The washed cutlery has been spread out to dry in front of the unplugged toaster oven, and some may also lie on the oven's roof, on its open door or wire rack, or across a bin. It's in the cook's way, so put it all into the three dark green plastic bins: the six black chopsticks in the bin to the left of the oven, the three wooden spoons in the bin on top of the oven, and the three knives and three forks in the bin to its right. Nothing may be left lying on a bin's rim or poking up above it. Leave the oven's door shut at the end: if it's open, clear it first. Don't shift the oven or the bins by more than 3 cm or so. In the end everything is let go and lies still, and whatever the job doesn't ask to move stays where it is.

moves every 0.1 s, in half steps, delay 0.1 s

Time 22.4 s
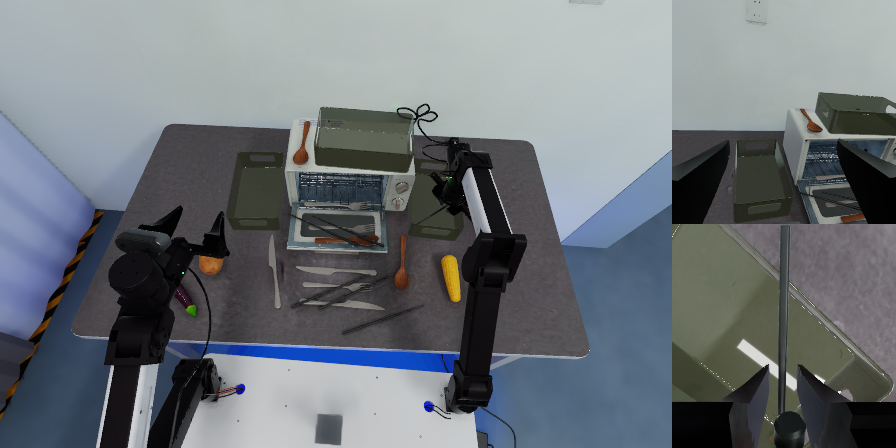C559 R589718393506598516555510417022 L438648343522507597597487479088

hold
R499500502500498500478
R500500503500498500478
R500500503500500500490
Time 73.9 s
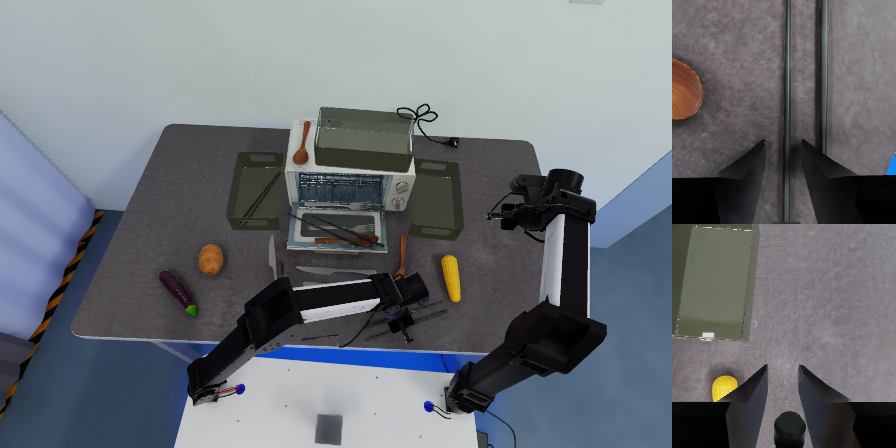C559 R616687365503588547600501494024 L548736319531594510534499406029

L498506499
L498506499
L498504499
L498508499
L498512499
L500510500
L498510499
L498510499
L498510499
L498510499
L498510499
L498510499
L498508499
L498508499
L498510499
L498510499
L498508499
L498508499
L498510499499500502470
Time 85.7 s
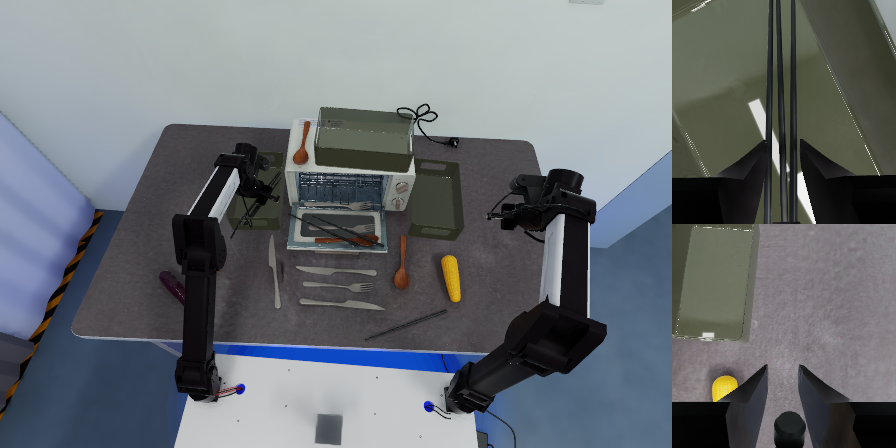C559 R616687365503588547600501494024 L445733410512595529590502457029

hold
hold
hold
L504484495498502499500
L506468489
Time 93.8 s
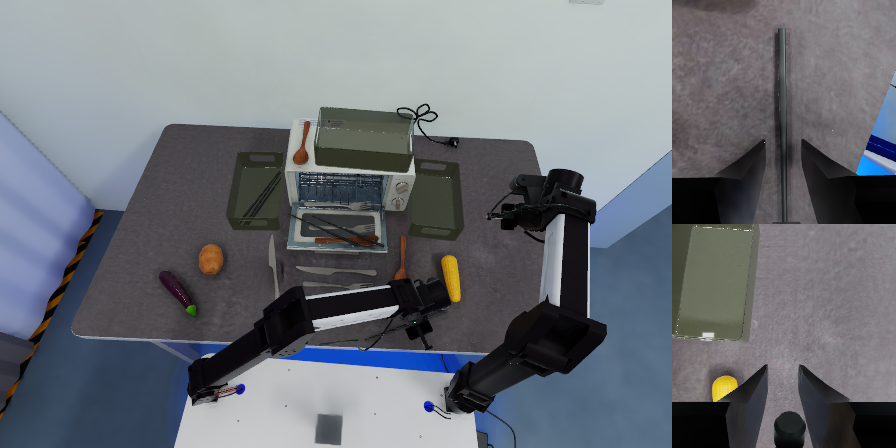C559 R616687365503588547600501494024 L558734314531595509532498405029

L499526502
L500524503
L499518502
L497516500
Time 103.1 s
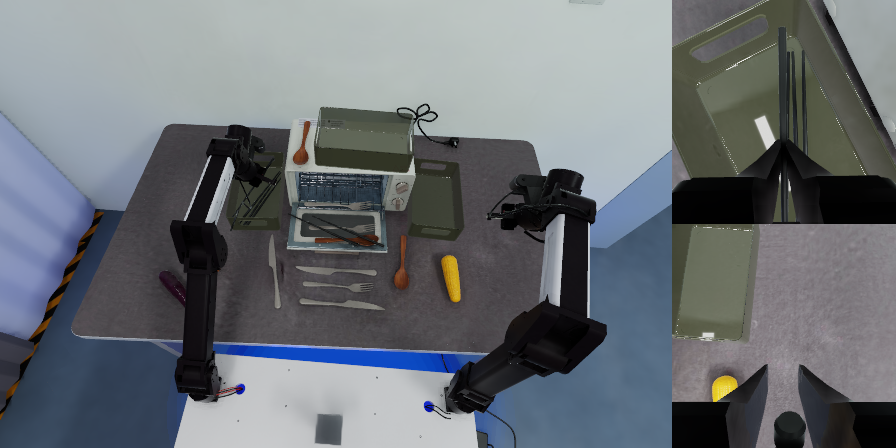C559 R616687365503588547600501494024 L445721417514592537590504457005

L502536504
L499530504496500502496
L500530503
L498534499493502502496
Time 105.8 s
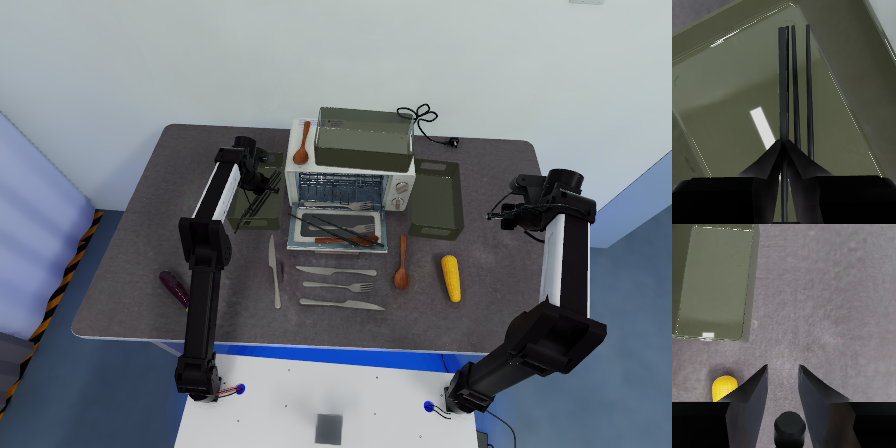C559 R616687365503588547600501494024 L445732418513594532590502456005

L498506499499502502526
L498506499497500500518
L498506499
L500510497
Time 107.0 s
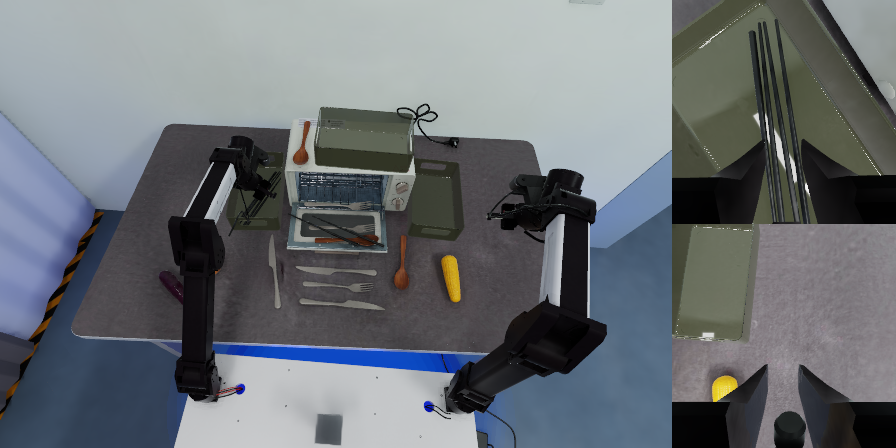C559 R616687365503588547600501494024 L448722410518593533580506440029

L535452451515546504500
L536456449515546504500
L540460450515546504500
L543464450515546504500
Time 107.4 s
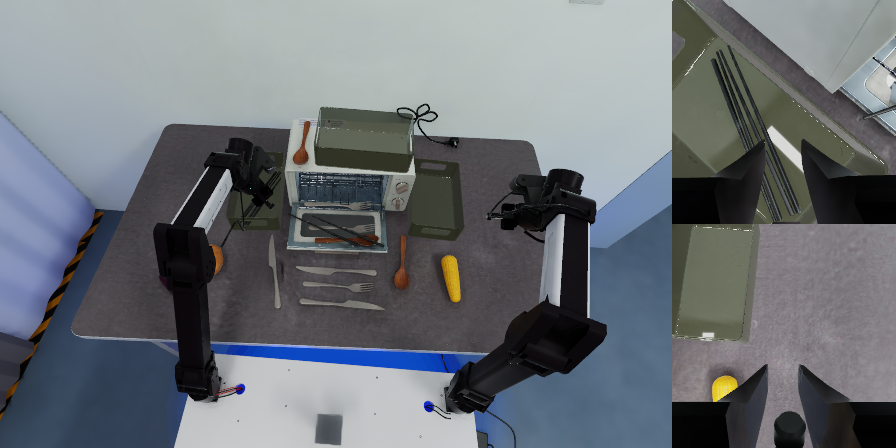C559 R616687365503588547600501494024 L454713401526590535560514421029

L547472448513546506500
L550478448515548504500
L555484449515548504500
L559486450515546504500
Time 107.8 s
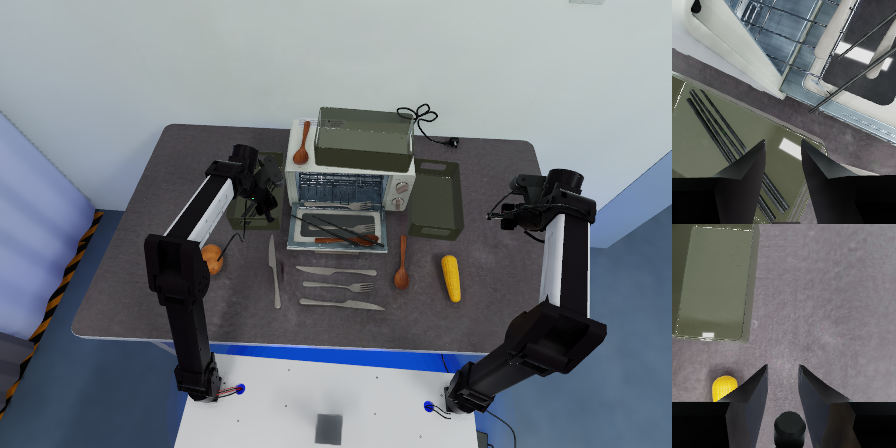C559 R616687365503588547600501494024 L461709392532588535539521410029

L562490453513546506500
L564492454512546504500
L563498458510546503500
L563500461509546505500
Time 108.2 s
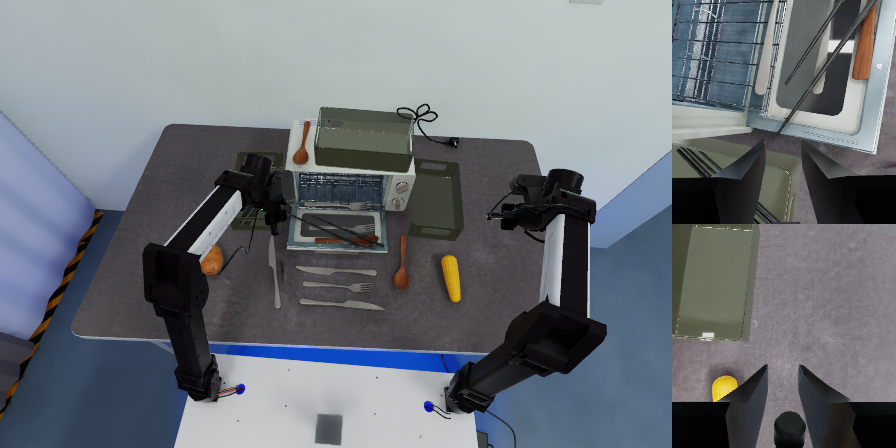C559 R616687365503588547600501494024 L474707383539587531509530405029

L565504465508546506500
L566506466506546505500
L542506477502532504500
L536510481500528503500
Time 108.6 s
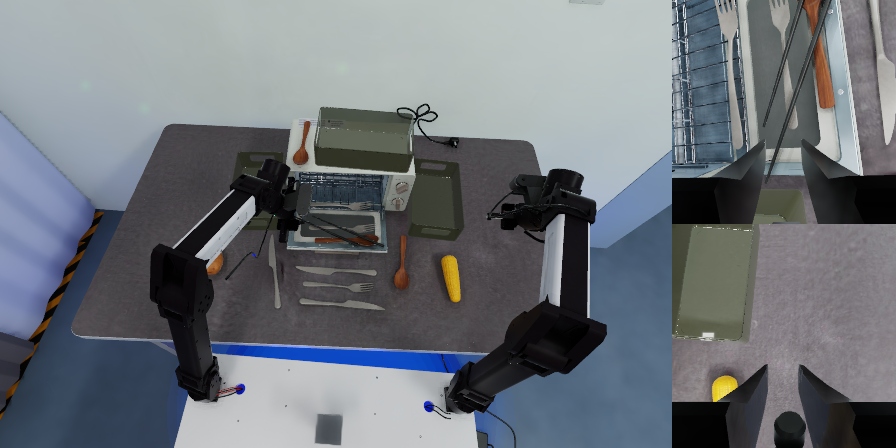C559 R616687365503588547600501494024 L486707378544587524483535408029

L538512482499528504500
L538512482499528504500
L530510483497520503500
L521508486497516500500
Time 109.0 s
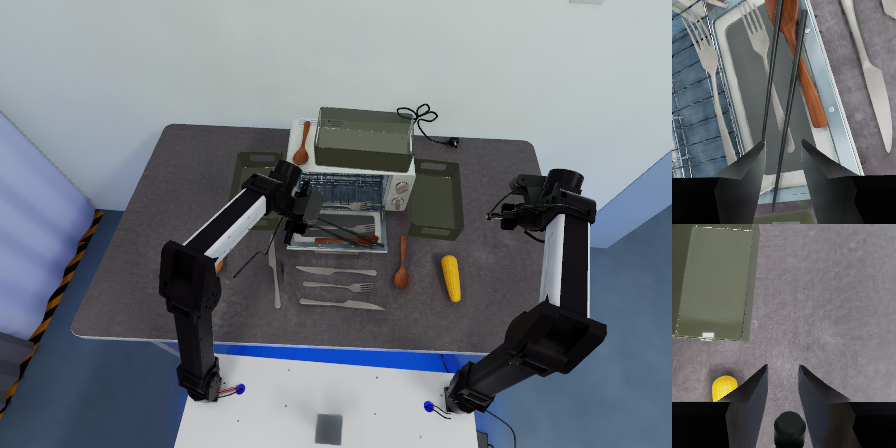C559 R616687365503588547600501494024 L491709376545587519469535411029

L522510489497516500500
L523510488499516502500
L521510486497514503500
L519508490497514503500
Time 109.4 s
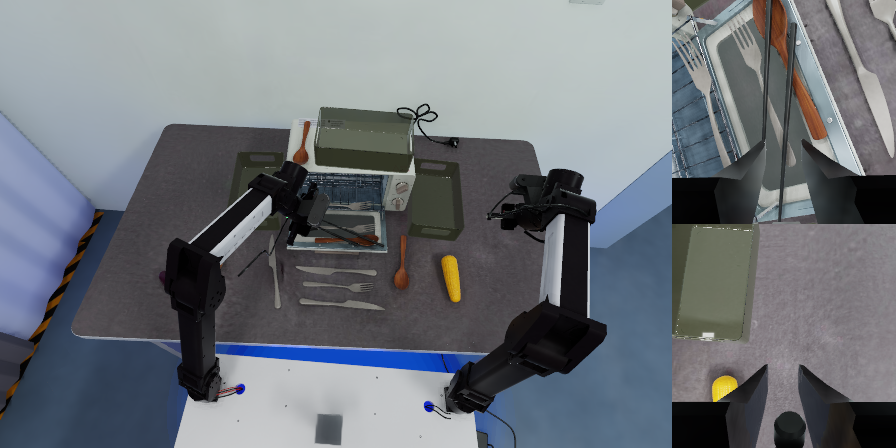C559 R616687365503588547600501494024 L494709376545588517463535414029

L516510490496514502500
L514512489496512502500
L512508489497510500500
L509506492497506500500
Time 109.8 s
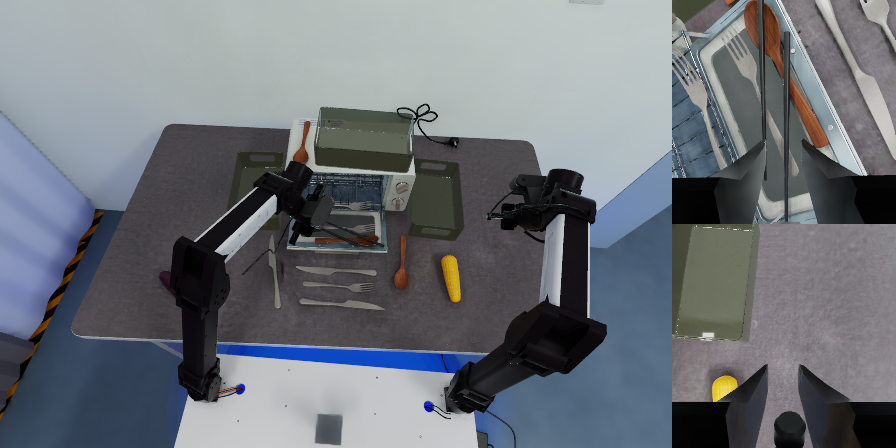C559 R616687365503588547600501494024 L497710375545588514457535417029

L505504494
L504506493
L504506493
L504506493
L504506493
L504506493
L504506493
L504506493
L502504494
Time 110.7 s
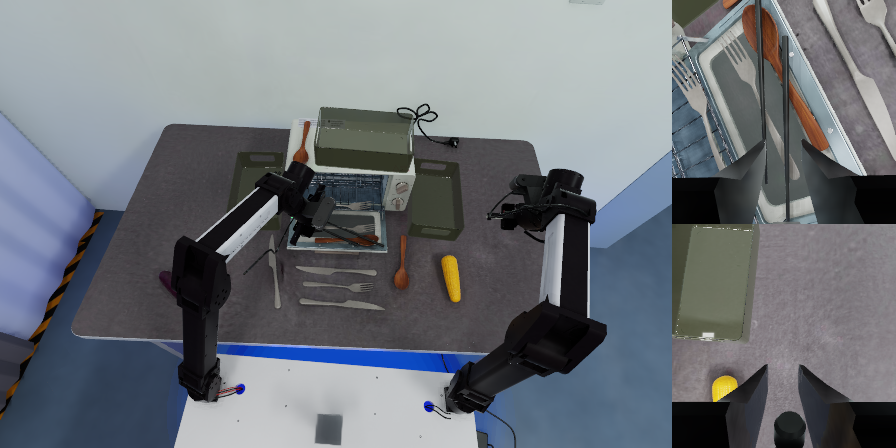C559 R616687365503588547600501494024 L498710374545588513456535417029

L500504497
hold
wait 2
L499520507500502500493
L500536513500504500493
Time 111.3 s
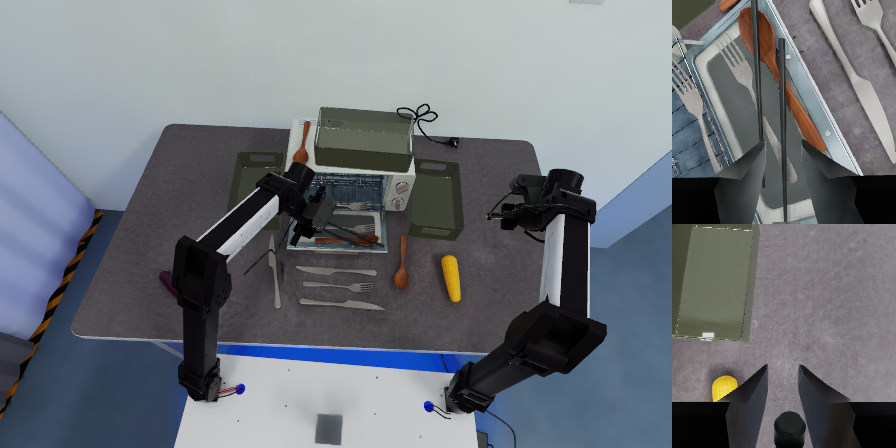C559 R616687365503588547600501494024 L498711374546588512455534417028

L500540516500504500495
L501532514
L503524513
L505522509
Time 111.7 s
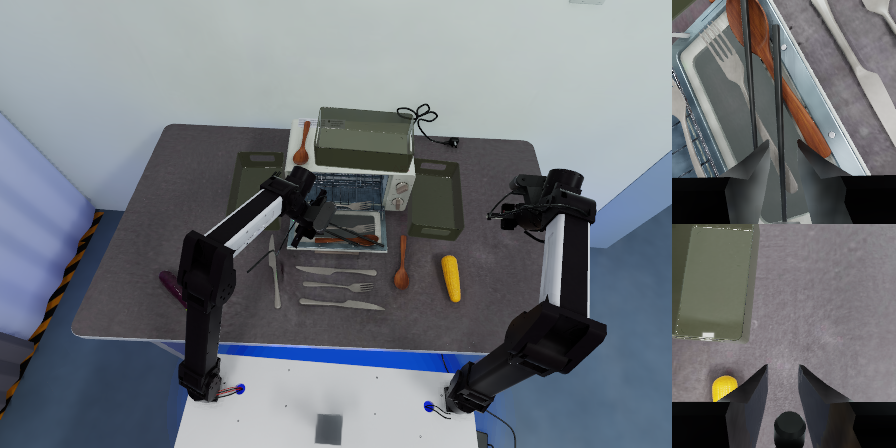C559 R616687365503588547600501494024 L498718376546588510453534418022

L504520508
L504516508
L504516508
L502516507
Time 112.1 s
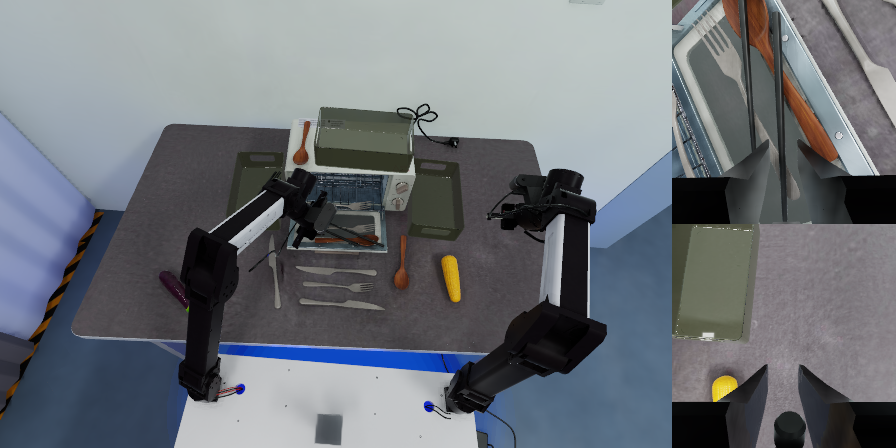C559 R616687365503588547600501494024 L499722377546588510454534418022

L502516507
L502510504
L500504503
hold
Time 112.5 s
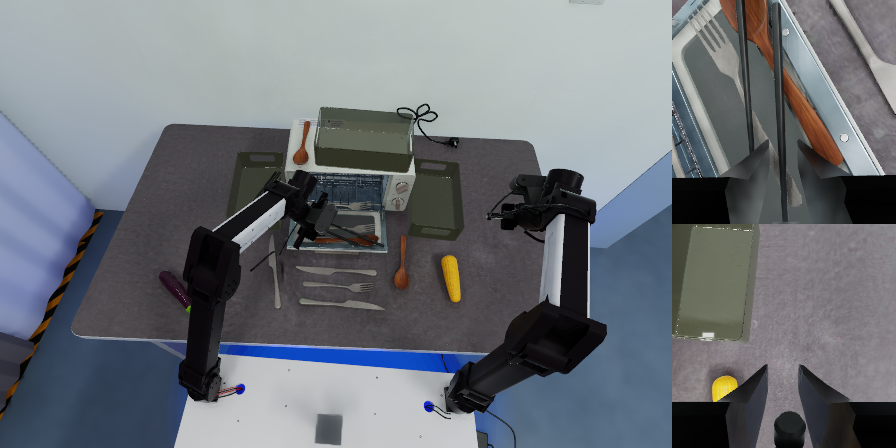C559 R616687365503588547600501494024 L499723378546588510454534418022

hold
L502500501500500500478
L502500501500500500478
L500500500500500500491
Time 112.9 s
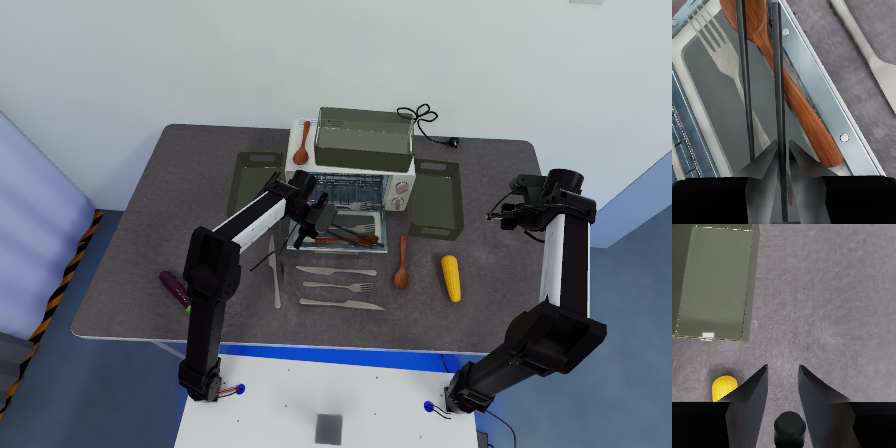C559 R616687365503588547600501494024 L499723378546588510454534418005

hold
hold
hold
L495486496
L492472491
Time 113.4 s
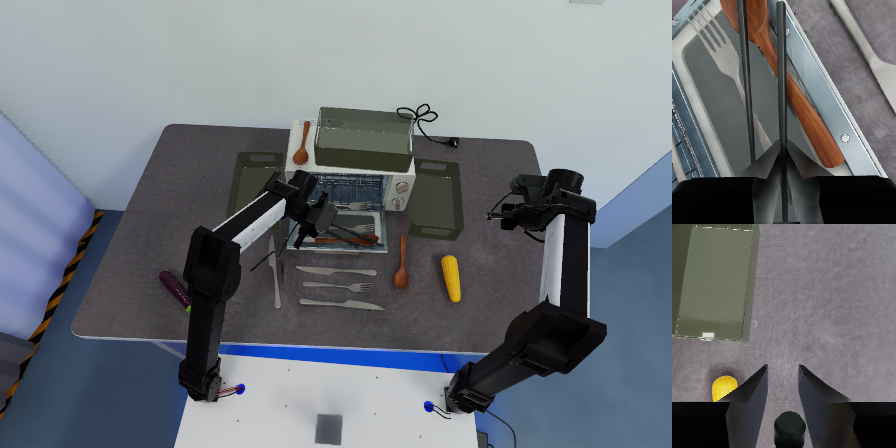C559 R616687365503588547600501494024 L499723378546588510454534418005

L486438479
L484408472
L488432480
L493472489
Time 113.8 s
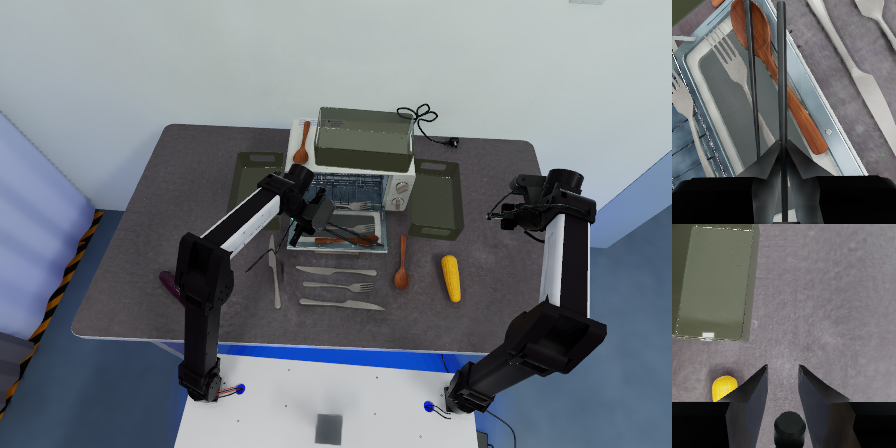C559 R616687365503588547600501494024 L497712375546588511454534418005

L495500496
hold
hold
hold
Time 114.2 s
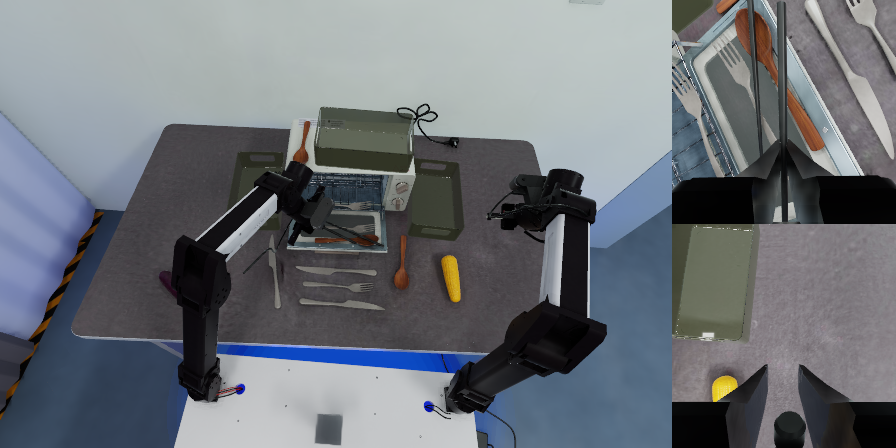C559 R616687365503588547600501494024 L497710374546588510453534418005

L487490497498492499496
L473482496498484499496
L455474495497470497496
L444470496495460496496
L443476497495454496496
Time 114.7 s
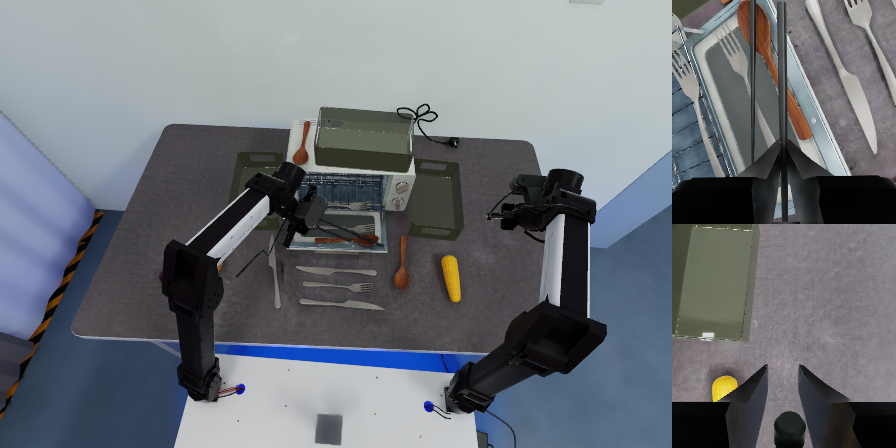C559 R616687365503588547600501494024 L491708372545588513463532413005

L444482499495454496496
L449486499495454496496
L450488498495452496496
L452490499495452496496
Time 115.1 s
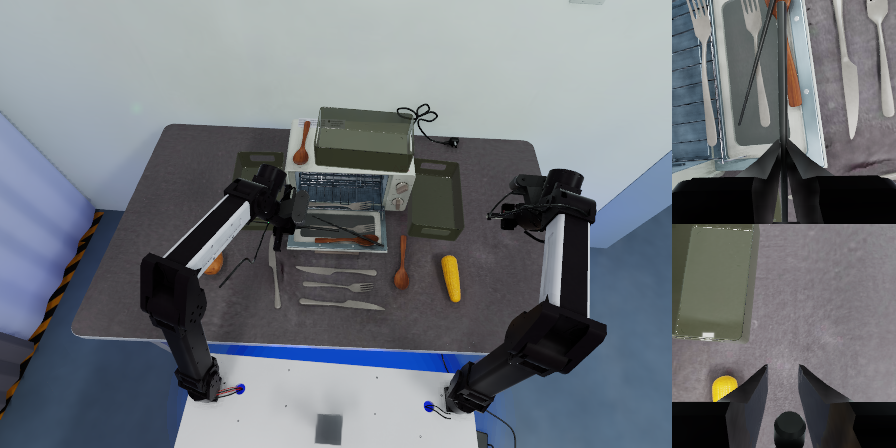C559 R616687365503588547600501494024 L479706370541588522493528404005

L452490499495452496496
L453490500495452496496
L452490502498452496496
L452492502498452496496
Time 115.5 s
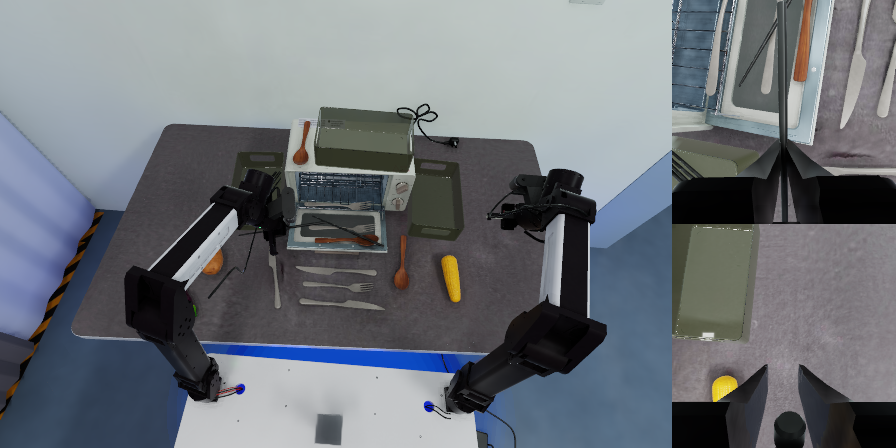C559 R616687365503588547600501494024 L470705368536589529520523405005

L452492502498452496496
L453492503495452496496
L454490506497452497496
L455492507497452497496
